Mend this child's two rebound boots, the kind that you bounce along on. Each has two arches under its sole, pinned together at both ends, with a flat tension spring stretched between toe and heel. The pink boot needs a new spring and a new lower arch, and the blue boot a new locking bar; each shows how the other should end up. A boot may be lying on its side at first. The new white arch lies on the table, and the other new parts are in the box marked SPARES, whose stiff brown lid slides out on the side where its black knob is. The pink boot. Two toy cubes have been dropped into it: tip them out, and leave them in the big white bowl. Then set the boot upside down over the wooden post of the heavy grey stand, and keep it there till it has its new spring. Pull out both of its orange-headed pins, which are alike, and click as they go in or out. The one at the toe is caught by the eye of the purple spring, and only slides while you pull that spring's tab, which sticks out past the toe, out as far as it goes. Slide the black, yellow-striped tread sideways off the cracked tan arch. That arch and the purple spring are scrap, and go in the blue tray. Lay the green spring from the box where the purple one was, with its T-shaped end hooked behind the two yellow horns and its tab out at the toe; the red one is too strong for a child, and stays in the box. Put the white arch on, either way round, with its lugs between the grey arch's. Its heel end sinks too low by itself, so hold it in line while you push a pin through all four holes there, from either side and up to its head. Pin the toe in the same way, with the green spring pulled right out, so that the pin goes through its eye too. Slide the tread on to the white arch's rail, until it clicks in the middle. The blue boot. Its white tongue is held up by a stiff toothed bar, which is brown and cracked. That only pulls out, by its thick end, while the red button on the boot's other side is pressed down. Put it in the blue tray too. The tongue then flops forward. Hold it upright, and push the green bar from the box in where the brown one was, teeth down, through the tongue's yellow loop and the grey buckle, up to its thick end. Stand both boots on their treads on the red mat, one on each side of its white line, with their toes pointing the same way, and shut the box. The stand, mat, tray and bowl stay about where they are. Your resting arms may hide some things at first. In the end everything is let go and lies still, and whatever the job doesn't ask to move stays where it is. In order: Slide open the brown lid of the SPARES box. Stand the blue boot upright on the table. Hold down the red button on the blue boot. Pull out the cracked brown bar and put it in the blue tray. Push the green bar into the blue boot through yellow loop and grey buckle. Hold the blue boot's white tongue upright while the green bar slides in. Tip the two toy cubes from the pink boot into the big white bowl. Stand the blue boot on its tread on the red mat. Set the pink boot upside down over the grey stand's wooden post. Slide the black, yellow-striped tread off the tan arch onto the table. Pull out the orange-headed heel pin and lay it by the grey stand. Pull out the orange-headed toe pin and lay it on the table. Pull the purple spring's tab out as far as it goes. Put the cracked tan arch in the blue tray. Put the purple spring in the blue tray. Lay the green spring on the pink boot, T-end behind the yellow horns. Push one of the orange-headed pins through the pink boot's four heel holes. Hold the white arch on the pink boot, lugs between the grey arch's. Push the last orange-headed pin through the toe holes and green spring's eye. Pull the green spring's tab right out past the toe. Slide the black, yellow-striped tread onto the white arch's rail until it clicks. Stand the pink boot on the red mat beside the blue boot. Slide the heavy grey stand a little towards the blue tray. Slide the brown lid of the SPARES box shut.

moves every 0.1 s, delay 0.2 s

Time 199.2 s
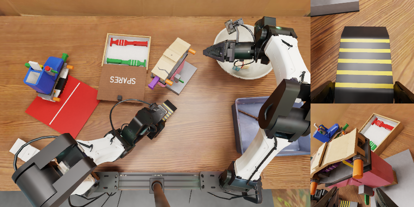C572 R549659349410538522543566561039 L510700302556562555571498429056

L494509493498500502490
L497505496
hold
hold
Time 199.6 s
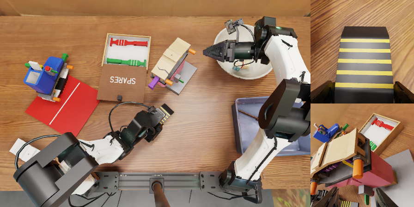C572 R549659349410538522543566561039 L508703299554565553571498429056

hold
L500499500500500500526
L500499500500500500526
L501499500500500500521
hold
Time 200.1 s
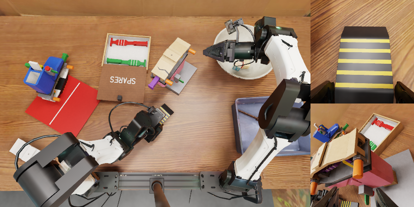C572 R549659349410538522543566561039 L507703299554565553571498429069

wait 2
R497502500498501501500 L500495500
R494503500497501500500 L500491500501500499500
R489504500495502500500 L503480503502500498500
R487502501496502500500 L505474505504500496500
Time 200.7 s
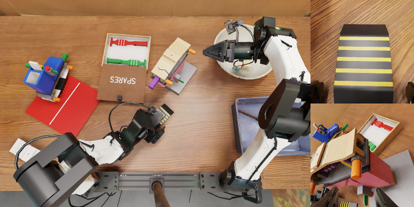C572 R549660349410538523543566561039 L507704298554566552571498429080

R489501500495502500500 L506474507504500496500
R490501501495502499500 L504477505503500497500
R491502502497502498500 L501482502501500499500
R491502502498502498500 L502481502
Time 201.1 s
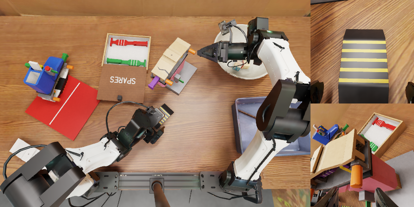C572 R544661350410537522543568559039 L506700297554566552571498429080

R492502501498502498500 L502481503502500498500
R495502501498502498500 L502483503
R495502501499501498500 L504485505502500498500
R495502503501501498500 L505487506502500497500
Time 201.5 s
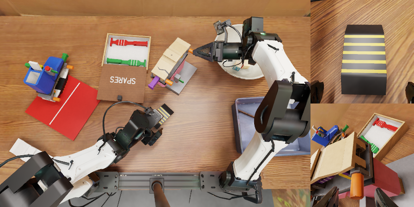C572 R541662351410537522543569559039 L504698296553567551571498429080

R495501503502500497500 L506489507502500498500
R497501502 L506488507503500497500
L506488507503499497500
R502499502 L506488507502499497500
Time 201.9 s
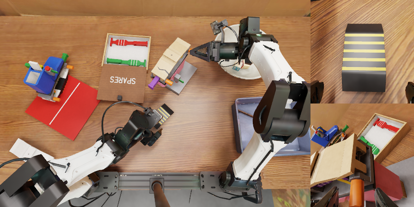C572 R539663351410537522543568560039 L504697295553568551570498429080

R502499502 L506489507502500497500
R502499502 L504492505
R502499502 L501497502
R502498502
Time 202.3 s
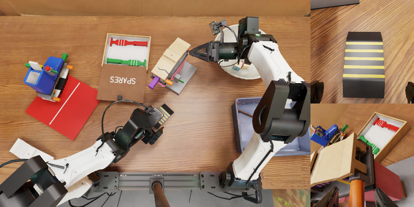C572 R538663351410538522543568560039 L505695297554565552571498429080

R501497501
R501496501
R501496501
R500496501
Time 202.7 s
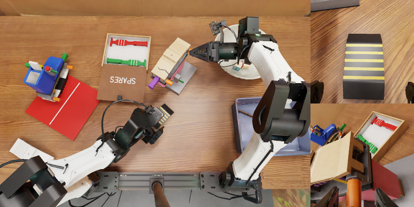C572 R539664352411539522545567559039 L506694297555565553571498429080

R500497501
R500497502
R500497502
R500498501
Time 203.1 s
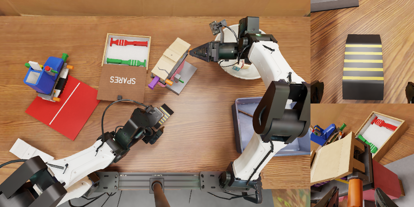C572 R539663351411539522545567559039 L506694297555565552570498429080

hold
hold
hold
R500500500500500501462
R500500500500500501462
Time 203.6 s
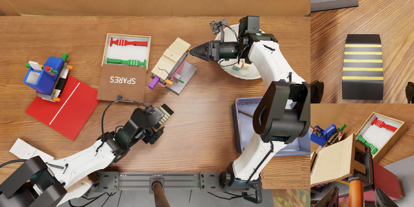C572 R539663352411539523545567560039 L506694297555565552570498429080

R501500500500500501486
R500500500500500500487
R500500500500500500487
R500500500500500500487
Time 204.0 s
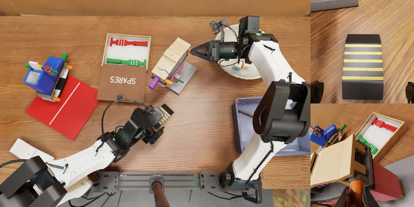C572 R539663352411539523545567559014 L506694297555565552570498429080

R508501502501502500490
R516502503502503499490
R515502501501503499490
R517503501501503499490
R515500498502502501490
R515498496502501502490
R518498494503501502490
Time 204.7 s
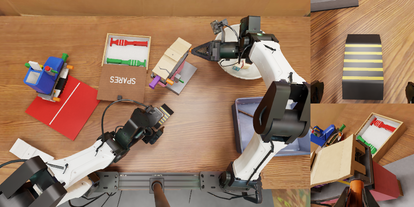C572 R540663352411539523545567559014 L506694297555565552570498429080

R520497493504501501490
R522497491504501501490
R523497490504501501490
R524497489505500501490
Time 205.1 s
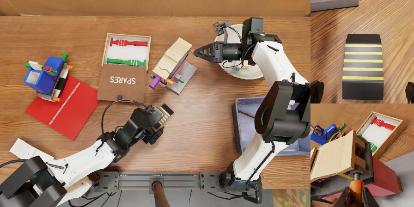C572 R542663350411539523545567559014 L506694297555565552570498429080

R524498488505500501490
R524494491507500501490
R523490494509500500490
R524491495508501500490
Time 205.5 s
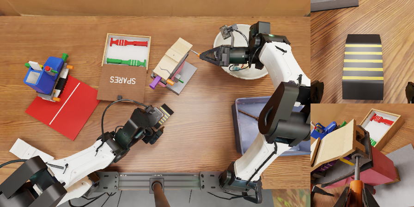C572 R548663346411539523545567559014 L506694297555565552570498429080

R519491496508500500490
R516491498508500501490
R512493498506500501490
R507495497504499501490
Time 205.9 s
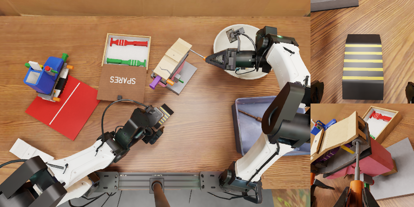C572 R552663343411540523545567559014 L506694297555565552570498429080

R503498494501499501490
R501500494500499501490
R501501494499499501490
R501501495
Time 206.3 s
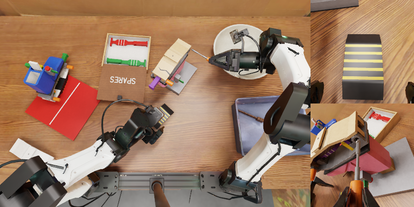C572 R554662342411539524545566560014 L506694297555565552570498429080

R502501497
R502501498
R502501498
R502501499
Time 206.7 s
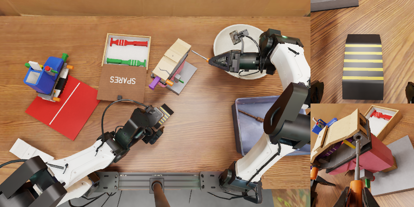C572 R554662341411539523545566560014 L506694297555565552570498429080

R502501499
R502501499
hold
hold
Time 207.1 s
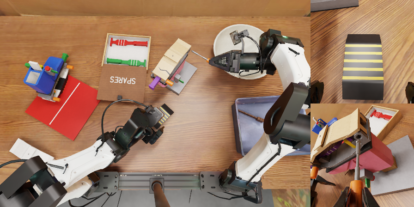C572 R554662341411539523545566560014 L506694297555565552570498429080

hold
hold
hold
hold
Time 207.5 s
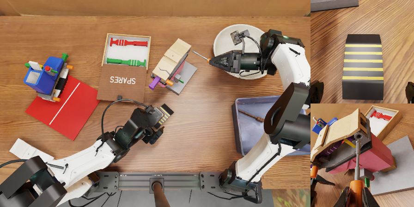C572 R555662341411539523545566561014 L506694297555565552570498429080

hold
R500502500
R496507493495505496490 L497495504501498500500
R492513486491510492490 L493489509502496499500
R494516482490515489490 L494481510504497497500
R497517484493519487490 L496476509504499496500
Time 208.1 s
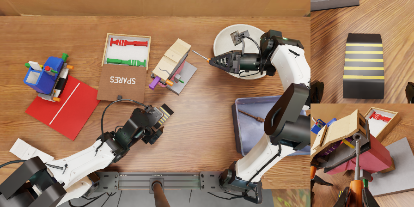C572 R555663341412539526547564561014 L505694297554565553571498430080

R500522487495521486490 L496471508505499496462
R502528487494524486490 L495467509506499496462
R503530488495524486490 L494462511507498495482
R505531490496524486490 L493459512507498494500
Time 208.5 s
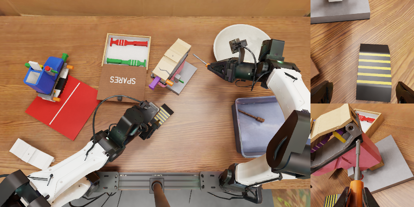C572 R554667337425549545566551555014 L503685301555560558574498433043

R506526493496520489490 L495469509505499496500
R507526494497519489490 L494469509505498496500
R508526495500519489490 L492469510504497496500
R507524495501518489490 L491467511505497496500
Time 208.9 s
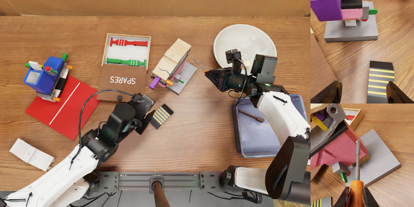C572 R554672334438555556578543545014 L500674305555554564576498436043

R509525494501519488490 L491463512506496495500
R510526495502520487490 L489463512505495494500
R510524495502520488490 L489467511504495494500
R513530494503522486490 L500482509501499496500
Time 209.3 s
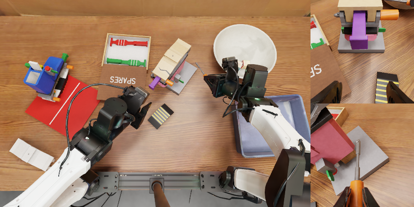C572 R554678333452557566588532536014 L496663309554548570580497440043

R515534493504524484490 L511499506
R517540490504526482490 L515505506499502499500
R521542489504528481490 L515502508501501499500
R521545489503527483490 L511499506
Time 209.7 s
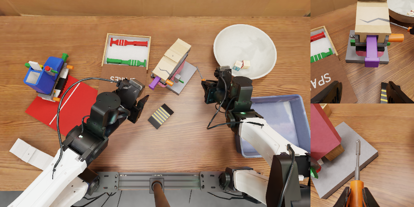C572 R553686331469557576595517526014 L495657312553543573582496442043

R521545487502525485490 L507499504
R520537488501521487490 L504500503
R518530491500516491490 L504500503
R515523495501512494490 L504500503
